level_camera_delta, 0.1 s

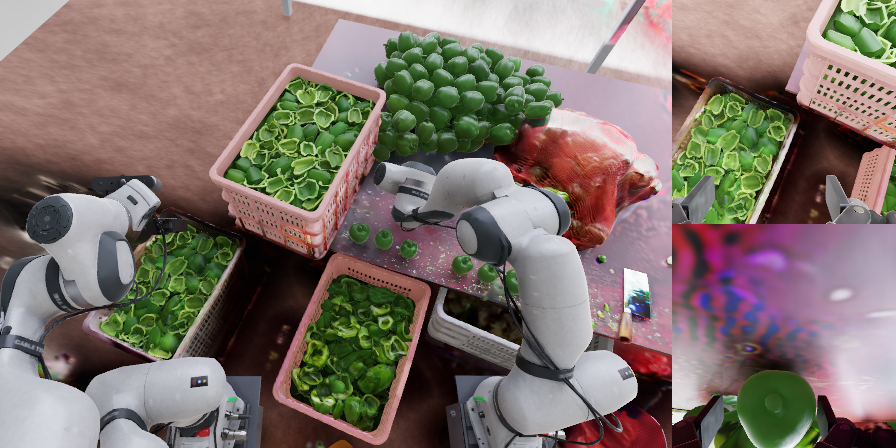R 390 1162 720, 78 61 10, -14 1 99, 76. L -405 796 428, 2 89 45, 100 -3 2, 89. Camera 1186, -1 88 48, 100 1 0

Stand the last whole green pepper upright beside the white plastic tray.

R498504504501499501501
